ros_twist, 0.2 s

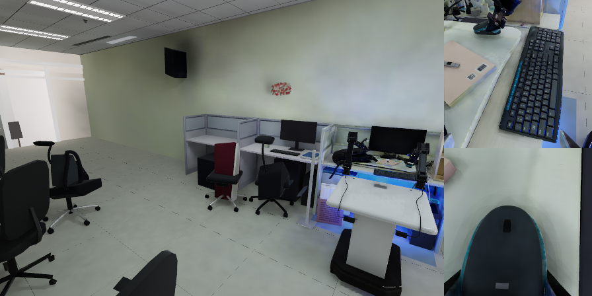R 590 -257 98, 68 11 -72, 14 -99 -2, 60. L 392 153 258, 22 -87 -44, -97 -24 0, 82. Camera -2638 73 901, 79 56 -24, 58 -82 0

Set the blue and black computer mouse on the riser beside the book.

right_twist: {linear: {x: 0.006, y: -0.002, z: -0.025}, angular: {x: 0.00, y: -0.02, z: -0.02}}
right_gripper: {position: 0.019}
left_twist: {linear: {x: 0.000, y: 0.000, z: 0.000}, angular: {x: 0.00, y: 0.00, z: 0.00}}
left_gripper: {position: 0.082}
